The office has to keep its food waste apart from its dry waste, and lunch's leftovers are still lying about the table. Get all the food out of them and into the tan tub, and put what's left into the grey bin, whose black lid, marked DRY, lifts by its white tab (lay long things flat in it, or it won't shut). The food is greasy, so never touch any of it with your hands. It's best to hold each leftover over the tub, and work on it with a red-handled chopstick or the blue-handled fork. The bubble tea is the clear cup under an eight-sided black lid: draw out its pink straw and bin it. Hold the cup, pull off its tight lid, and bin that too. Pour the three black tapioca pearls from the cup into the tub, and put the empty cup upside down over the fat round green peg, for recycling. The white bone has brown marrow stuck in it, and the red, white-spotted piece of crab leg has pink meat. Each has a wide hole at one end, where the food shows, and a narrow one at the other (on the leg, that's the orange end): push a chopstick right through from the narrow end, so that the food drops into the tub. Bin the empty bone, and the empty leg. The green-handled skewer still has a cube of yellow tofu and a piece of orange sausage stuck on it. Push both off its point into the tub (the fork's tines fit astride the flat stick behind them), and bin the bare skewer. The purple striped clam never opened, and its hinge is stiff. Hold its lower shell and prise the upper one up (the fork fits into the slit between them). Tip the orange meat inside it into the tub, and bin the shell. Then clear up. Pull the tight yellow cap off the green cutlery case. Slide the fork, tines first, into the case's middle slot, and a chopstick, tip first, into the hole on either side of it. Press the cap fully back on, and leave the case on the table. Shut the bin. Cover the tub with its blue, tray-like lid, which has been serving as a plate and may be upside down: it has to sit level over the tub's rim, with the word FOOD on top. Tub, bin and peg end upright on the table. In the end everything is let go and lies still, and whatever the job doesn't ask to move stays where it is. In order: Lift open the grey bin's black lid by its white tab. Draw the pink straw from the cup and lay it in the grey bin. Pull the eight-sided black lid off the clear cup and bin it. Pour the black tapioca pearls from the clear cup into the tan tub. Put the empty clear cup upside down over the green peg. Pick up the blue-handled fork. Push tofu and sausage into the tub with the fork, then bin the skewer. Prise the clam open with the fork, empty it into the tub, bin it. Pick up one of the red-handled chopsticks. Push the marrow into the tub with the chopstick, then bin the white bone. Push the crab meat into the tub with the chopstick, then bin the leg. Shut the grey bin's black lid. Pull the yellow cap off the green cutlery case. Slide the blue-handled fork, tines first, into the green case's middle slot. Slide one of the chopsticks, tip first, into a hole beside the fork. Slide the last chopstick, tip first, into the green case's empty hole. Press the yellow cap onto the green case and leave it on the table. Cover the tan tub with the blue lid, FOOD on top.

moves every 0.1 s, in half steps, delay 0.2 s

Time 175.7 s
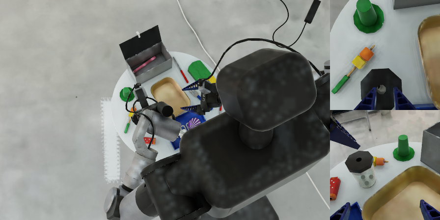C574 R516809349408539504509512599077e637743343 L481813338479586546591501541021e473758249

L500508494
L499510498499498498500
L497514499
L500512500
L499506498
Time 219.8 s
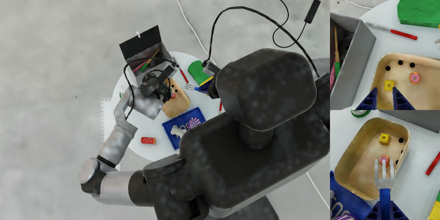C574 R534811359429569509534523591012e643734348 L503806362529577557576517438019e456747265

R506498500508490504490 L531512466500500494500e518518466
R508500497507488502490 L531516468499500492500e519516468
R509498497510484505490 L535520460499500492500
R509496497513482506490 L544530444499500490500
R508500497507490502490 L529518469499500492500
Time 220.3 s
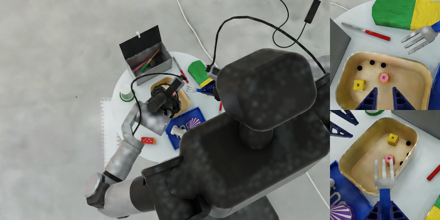C574 R536810358425566505521516596012e645729350 L511811353533575557577513438019e460751256

R506498500507488502490 L528522465497502492500
R508496497510482505490 L532526459500502494500
R510498499513482506490e502478512 L541536441497502492500
R506500500508490504490e503490503 L526520466498502494500
R506498500508488504490 L524522466498502494500
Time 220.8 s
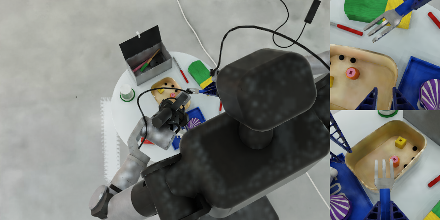C574 R538810357422562500506508599012e646724353 L520817342539573556577507437019e463752247

R508496497512484504490 L527526461500502494500
R510498499512486504490 L528534452495502493500
R506498498508488504490 L520526466
R506498500508486504490 L515524476499502496500
R507498502510486503490 L514522480
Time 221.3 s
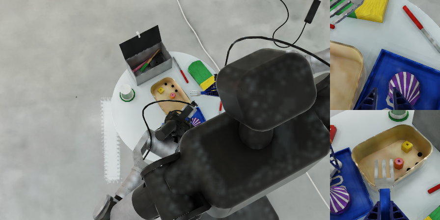C574 R540810355420559496495500600012e645721355 L526822333543572555577502436019e466753241

R509500501510488503490 L509522484e513504489
R506498500508490504490 L510518486
R504498501505492502490 L507512491499500498500
R503498501504494501490 L504508494
R504498501507492502490 L503512497
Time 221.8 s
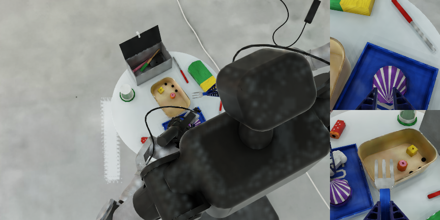C574 R541809355418557491485494599012e644717359 L529826330545571554576501435019e468753238

R506498500510486505490 L502514499
R508498499512484504490 L502514499
R509498501510486503490 L503512501
R504498501505494502490 L503508501
R502500506
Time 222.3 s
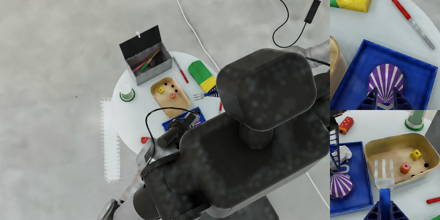C574 R543809353418555486474486595012e642715360 L529829330546571554576500435019e469754238

hold
hold
hold
hold
L501506502500502500540
L503512501500502500540
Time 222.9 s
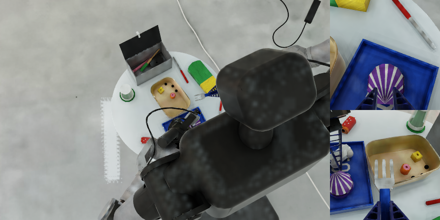C574 R543809354418555486474484595012e642715361 L530830330546571554576500435026e469754239

L503514501499504498535
L504516501499504498516
L499520504501502502506
L503522503500502500500
L503514501
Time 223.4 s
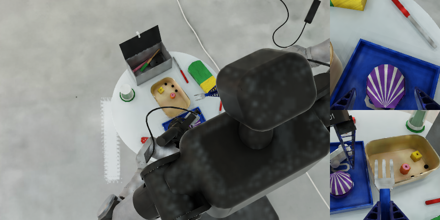C574 R543809354418555486474485595012e642715361 L530833330547570553574500433067e468754242

L501514502
L503512503
L503514501
L503514501
L503514501
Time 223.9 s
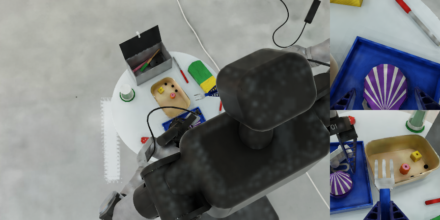C574 R543809354418555486474484595012e642715361 L531837331548570553574500433067e469755244

L501512502
L501508502
L500504500
hold
hold
